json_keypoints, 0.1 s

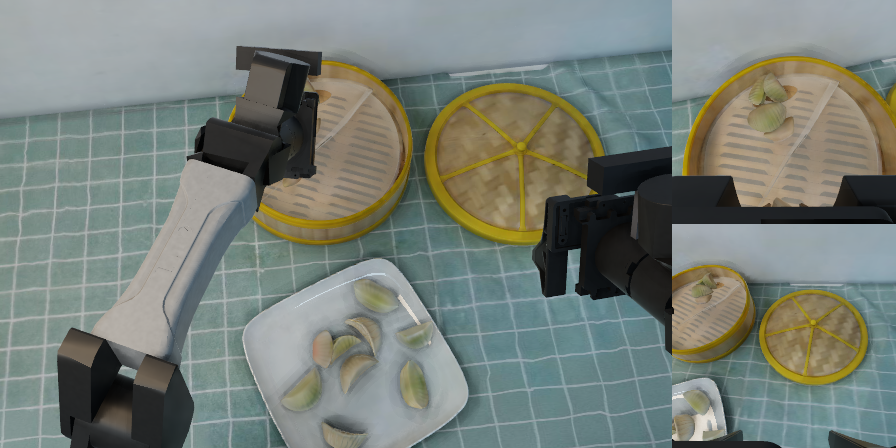R 319 -243 216, 73 9 -68, 6 -100 -7, 74. L 530 35 107, 59 -23 -77, -27 -96 7, 23. Camera 85 40 910, 40 -5 -92, -14 -99 0
{"right": {"points": [231.5, -254.6, 296.8, 316.3, -196.8, 219.0, 321.9, -289.9, 212.2]}, "left": {"points": [459.1, 61.8, 199.5, 524.4, 14.2, 108.2, 536.1, 55.1, 105.2]}}

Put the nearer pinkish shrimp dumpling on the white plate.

{"right": {"points": [231.3, -254.6, 296.7, 316.2, -196.6, 218.9, 321.8, -290.2, 212.1]}, "left": {"points": [456.0, 62.7, 219.4, 525.6, 16.0, 131.5, 536.0, 51.9, 128.7]}}
